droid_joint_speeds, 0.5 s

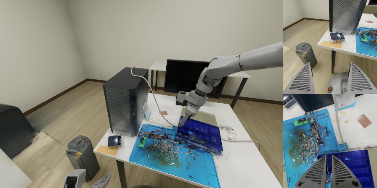R joints 42 -44 -134 -87 74 -44 35, 415 -225 120, 7 22 -97, 85 -53 -6, 15. L joints 143 0 1 -158 1 35 1, 147 233 67, 76 2 -65, 2 -100 -1, 119. Base. Camera -115 24 641, 87 0 -50, 0 -100 0

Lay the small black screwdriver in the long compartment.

[-0.10, -0.07, 0.04, -0.04, 0.00, 0.20, -0.10, 0.88, 0.00, 0.00, 0.00, 0.00, 0.00, 0.00, 0.00, 0.01, 0.000, 0.000, 0.000]
